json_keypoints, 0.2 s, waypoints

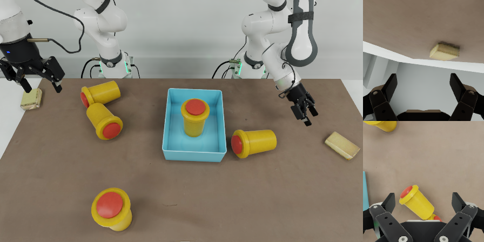R 611 -406 371, 14 6 -99, -6 -100 -7, 88. L 511 522 104, 66 55 -52, -72 65 -22, 88. Camera 1077 -23 868, -59 1 -81, 0 100 1
{"right": {"points": [595.1, -412.6, 489.9, 614.5, -352.0, 374.8, 608.3, -459.2, 367.7]}, "left": {"points": [431.9, 455.9, 165.6, 471.6, 557.2, 91.8, 549.5, 486.8, 115.6]}}

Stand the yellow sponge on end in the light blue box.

{"left": {"points": [437.4, 511.4, 124.2, 481.0, 620.3, 64.9, 554.1, 541.7, 71.9]}}
